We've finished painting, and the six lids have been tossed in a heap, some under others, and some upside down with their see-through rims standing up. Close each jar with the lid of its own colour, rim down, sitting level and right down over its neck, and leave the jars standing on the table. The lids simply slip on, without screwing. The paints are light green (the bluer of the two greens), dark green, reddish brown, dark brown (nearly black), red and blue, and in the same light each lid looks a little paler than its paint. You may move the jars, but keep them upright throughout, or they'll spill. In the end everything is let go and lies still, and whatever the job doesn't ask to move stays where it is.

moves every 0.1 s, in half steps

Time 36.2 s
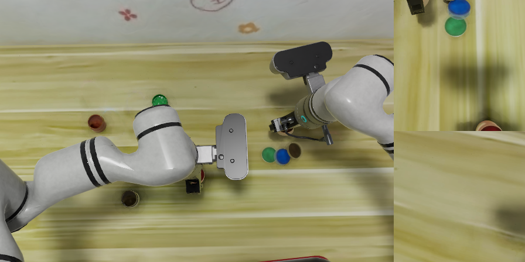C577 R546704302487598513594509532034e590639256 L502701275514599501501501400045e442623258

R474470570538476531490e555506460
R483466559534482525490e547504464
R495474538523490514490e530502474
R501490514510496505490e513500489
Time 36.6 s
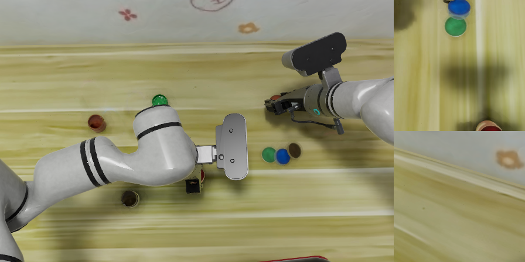C577 R542698312470591530588514546034e598640250 L502701275514599501501501400045e442623258

R502498502
hold
hold
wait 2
R500504496500496500490e502500496
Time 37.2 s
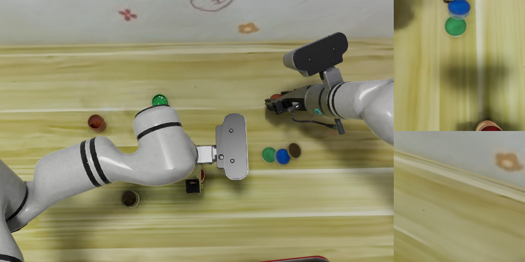C577 R542698312470590530587514547034e599640249 L502701275514599501501501400045e442623258

R495512486502488500490e505506486
R488522471504480502490e510512471
R482530454506470502490e514518457
R473534442510464505490e514520445
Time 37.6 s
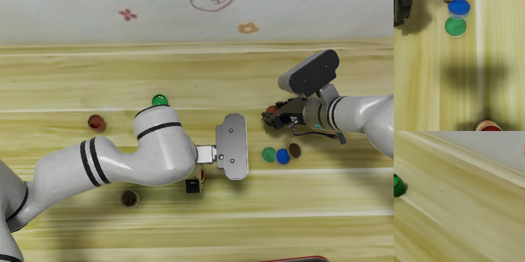C577 R540703306464589528577511563034e601642243 L502701275513599501501501400045e442623258

R465534433511462507490e515522435
R462528427513462509490e512520429
R458518428515464511490e510516427
R457512432515468511490e506512430
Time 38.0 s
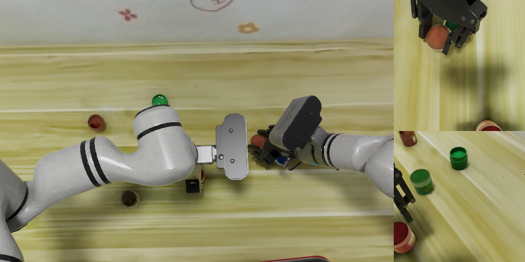C577 R532708291451584525554506584034e603646229 L502701275513599501501501400045e442623258

R459504440517474511490e503510436
R464498451515478511490e501506444
R473494466511484509490e499504458
R484494481505494506490e498502476
